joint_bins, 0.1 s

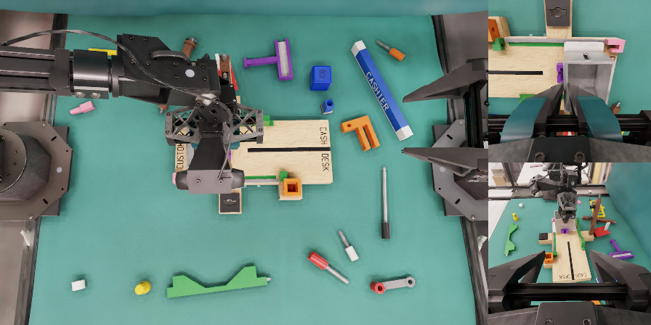R joints -7 -64 65 4 20 -5, 17 -216 247, 8 93 -37, 100 -8 1, 62. L joints 6 14 8 -6 69 98, 28 56 101, -10 -1 -99, -2 100 -1, 4. Camera -130 10 673, 22 0 -98, 0 -100 0

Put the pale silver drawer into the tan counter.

128 128 128 128 128 128 253 128 128 129 128 127 128 0
